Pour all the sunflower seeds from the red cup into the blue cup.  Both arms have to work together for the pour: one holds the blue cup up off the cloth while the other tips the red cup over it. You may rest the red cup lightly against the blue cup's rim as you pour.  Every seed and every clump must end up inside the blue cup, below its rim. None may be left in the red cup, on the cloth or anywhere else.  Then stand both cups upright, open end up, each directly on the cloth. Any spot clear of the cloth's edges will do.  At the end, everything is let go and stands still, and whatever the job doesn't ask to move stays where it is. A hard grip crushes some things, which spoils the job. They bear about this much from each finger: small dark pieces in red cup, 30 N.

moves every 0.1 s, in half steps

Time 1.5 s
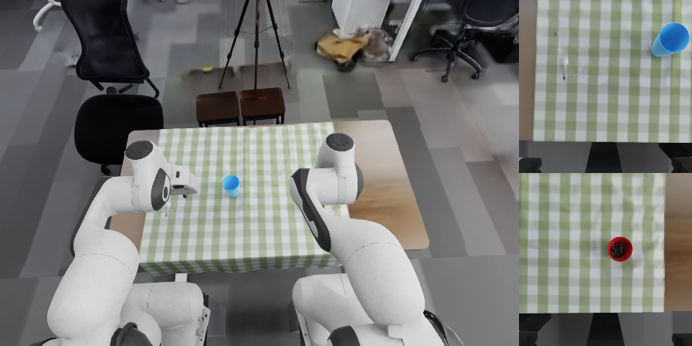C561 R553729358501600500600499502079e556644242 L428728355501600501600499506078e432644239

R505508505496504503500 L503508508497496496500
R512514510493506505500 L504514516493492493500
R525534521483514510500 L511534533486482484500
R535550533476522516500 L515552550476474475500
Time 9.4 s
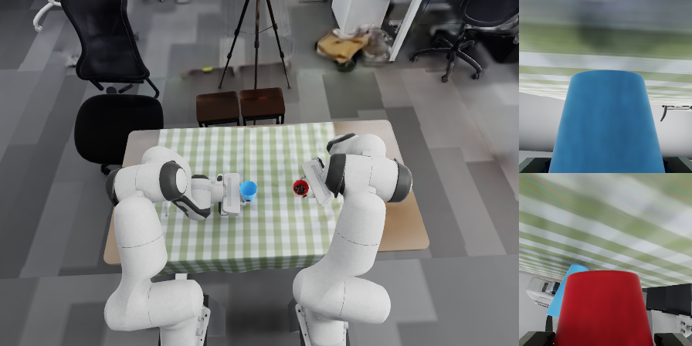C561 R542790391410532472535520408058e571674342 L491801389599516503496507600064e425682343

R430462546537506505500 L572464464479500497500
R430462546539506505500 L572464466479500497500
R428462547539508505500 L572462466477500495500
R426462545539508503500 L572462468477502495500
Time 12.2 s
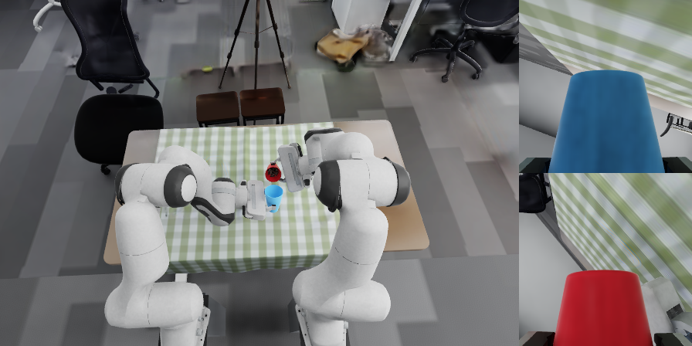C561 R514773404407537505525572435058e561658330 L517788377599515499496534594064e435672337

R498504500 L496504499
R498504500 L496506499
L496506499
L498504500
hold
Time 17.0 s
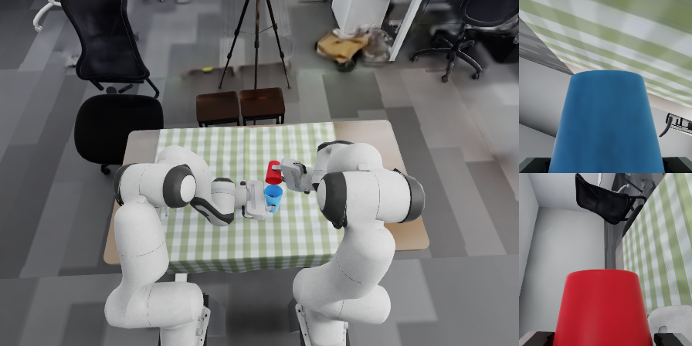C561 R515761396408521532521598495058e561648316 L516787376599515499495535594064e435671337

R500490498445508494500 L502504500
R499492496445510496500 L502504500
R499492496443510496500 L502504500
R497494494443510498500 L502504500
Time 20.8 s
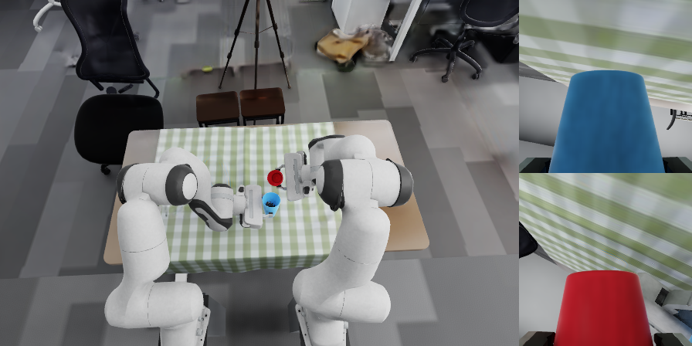C561 R517781399408537512505542409058e563660331 L514795372599516500498517599064e434676340

R497602519448500519500 L490528501517496494500
R497602519448500519500 L493530505517496494500
R496604517448502519500 L493530507517494494500
R496600515448502519500 L493530507515494494500
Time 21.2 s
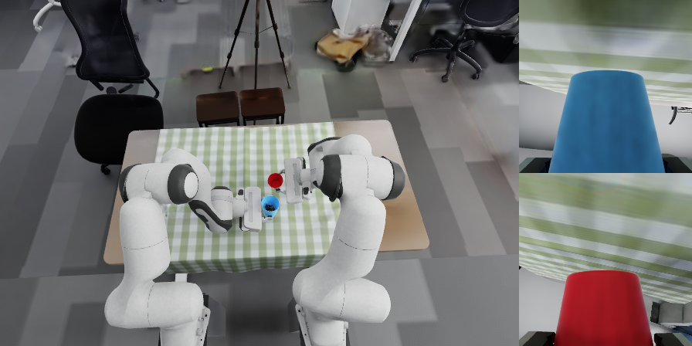C561 R517793400406533505501518402058e566671341 L513800371599516500498508600064e434679342

R496596513450500519500 L495528507515494494500
R498584512464500515500 L495524509511494492500
R498574512475498512500 L497520508507494493500
R497556510485498510500 L497512508503494493500
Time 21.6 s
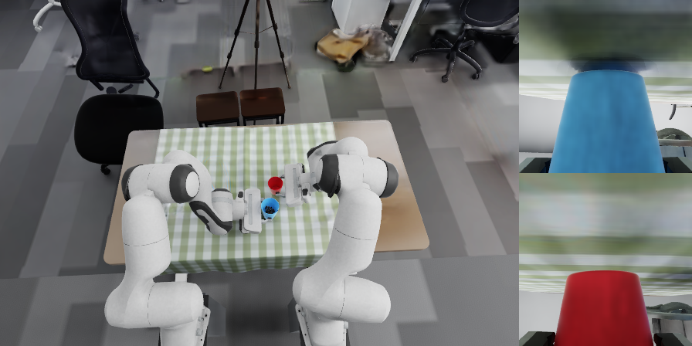C561 R517804400404529501499501400058e567681347 L513804371599515502498502600064e434683344

R497542508491498509500 L497508508501496496500
R497528508495498507500 L497502508501496496500
R499520506497498507500 L495502507
R499514504497498507520 L495502505499496496515
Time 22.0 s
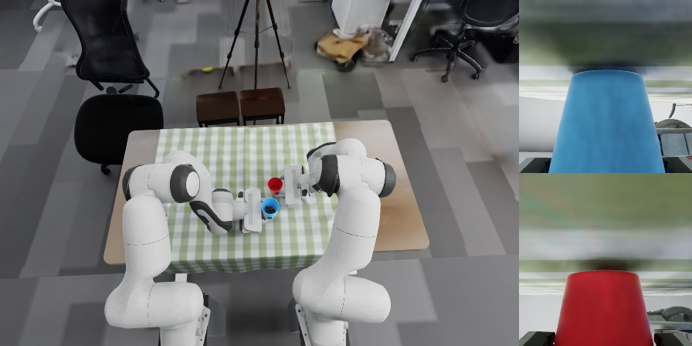C561 R517807401404528501499500400061e568684348 L513804372599515502498502600065e433684344

R499512504497498507520 L495502505499496496515
R498512502497498507514 L497502505499496496511
R498512502497498507500
R500514500497498505500
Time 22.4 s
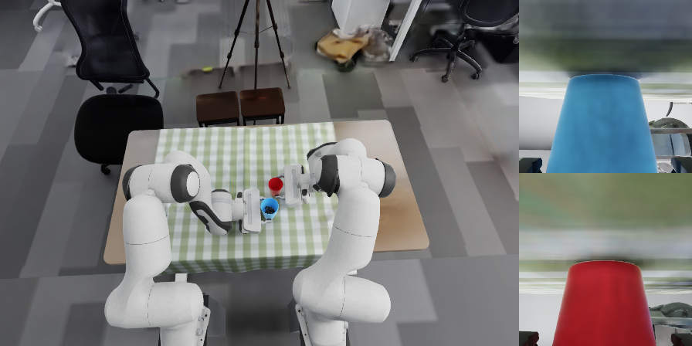C561 R517807401404527500500499400078e568685349 L512805372599513503496502600078e433685345

R500512500
R500508502
hold
R525494503 L473494498
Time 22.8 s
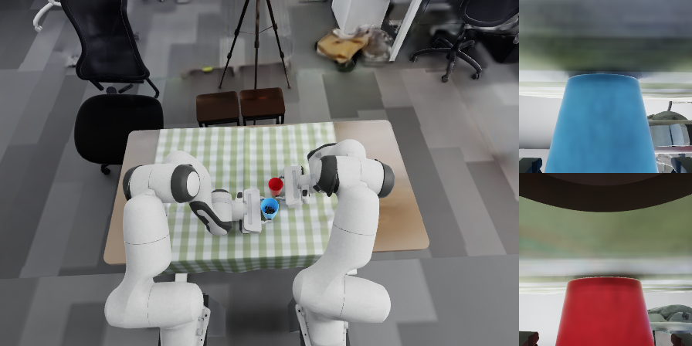C561 R517809401403525499500498400078e569687350 L512805372599513504496502600078e433685345

R553488501 L447492497
R579460501 L419462495
R597432500 L398432490
R579412499 L411406486
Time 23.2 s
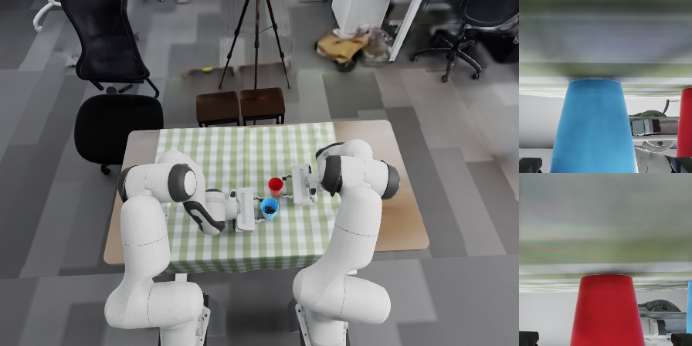C561 R528806402403525499501498400078e571686348 L503803374599512505495501600078e430682344

R552400497 L433394483
R521420491 L461414479497504505500
R500446484 L481440477495506505500
R491468479 L490464475493506505500
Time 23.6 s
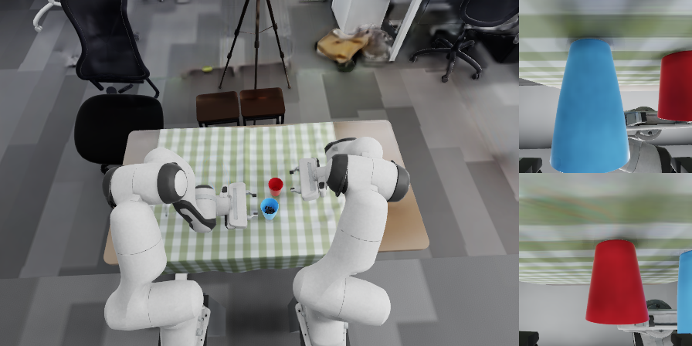C561 R534797404403525499500498400078e574680345 L497793374599512506494499600078e427673338

R491482477 L493480477492506503500
R493486479 L495488478492506503500
R493486481 L495490480492504503500
R494486487 L496490486494504503500
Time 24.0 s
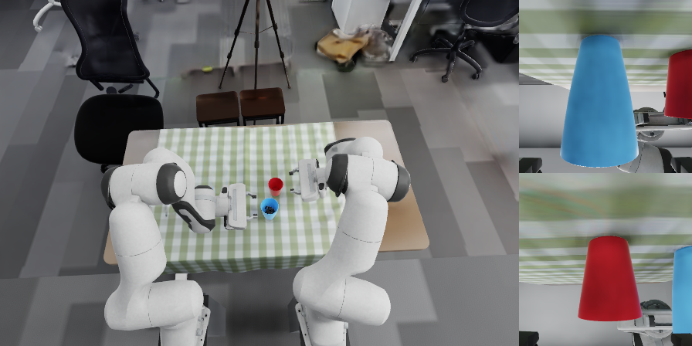C561 R533796402403524499501497400078e573679344 L497792372599512504495501600078e427672337

R497488492 L495490493
R497494496 L495492497
L496498501
R500506502 L496502503
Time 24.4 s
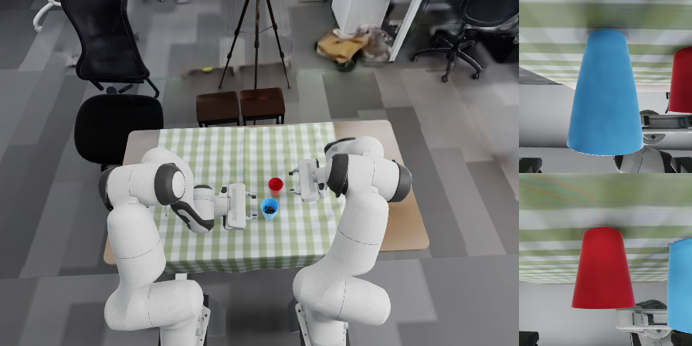C561 R533794401403525498501497400078e573676343 L497790371599513503497502600078e427670336

R501508504 L498504502
R499508504 L500506502
R499506504 L502504500
R499504504 L502504500
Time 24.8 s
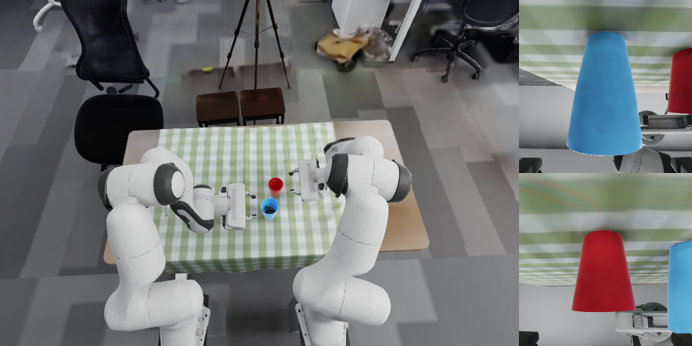C561 R533794401404526499500497400078e573676343 L497790371599514503496502600078e427670336

R499504504 L502504500
R499504504 L502504502
R498504502 L500504502
R498504502
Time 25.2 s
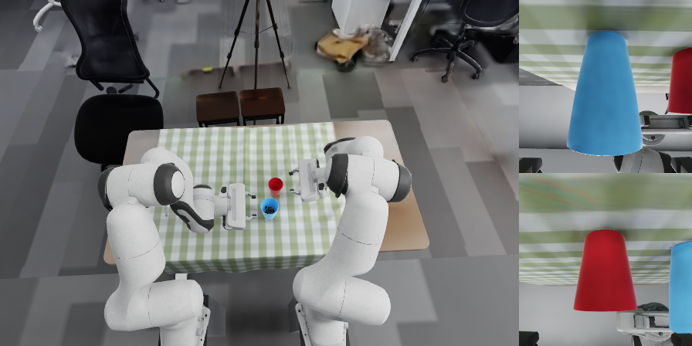C561 R533794401403526499500498400078e573676343 L497790371599514503496502600078e427670336

R498504502
R500504502
R500504502
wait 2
R501500504
R501500504
R501500504
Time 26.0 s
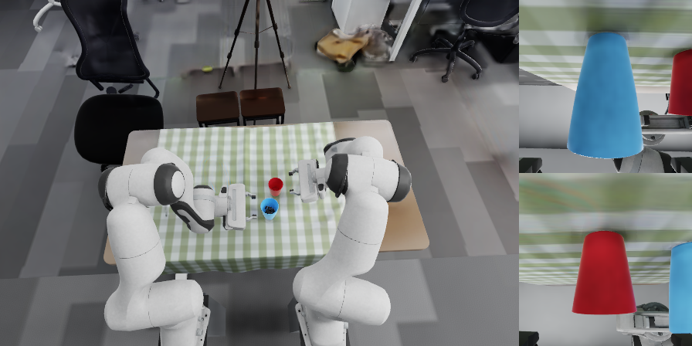C561 R532795401403526499500498400078e573677343 L497791371599513503496502600078e427670336

R501500504
hold
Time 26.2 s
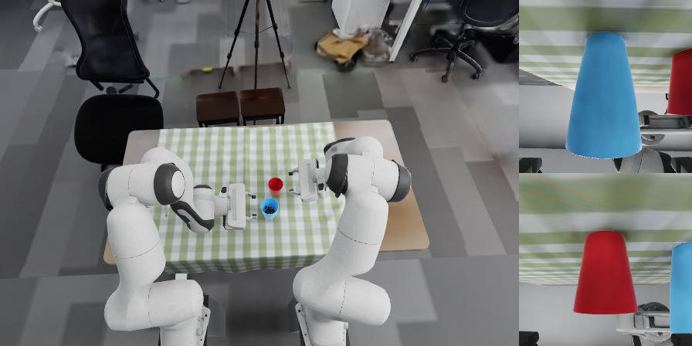C561 R532795401403526499500498400078e573677343 L497791372599513503496502600078e427671336

done
